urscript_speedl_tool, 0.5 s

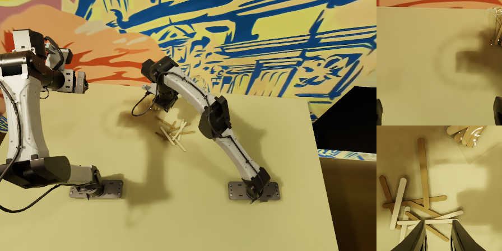R -71 818 521, 1 100 -1, 56 1 83, 23. L -377 600 466, 1 88 47, 100 1 -3, 98. Camera 925, 2 88 47, 100 -2 0

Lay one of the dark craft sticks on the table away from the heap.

speedl(in_tool([-0.005, -0.008, 0.032, 0.00, -0.01, 0.00]), a=5) # right
rq_move(193) # right
speedl(in_tool([0.000, 0.000, 0.000, 0.00, 0.00, 0.00]), a=5) # left
rq_move(0) # left
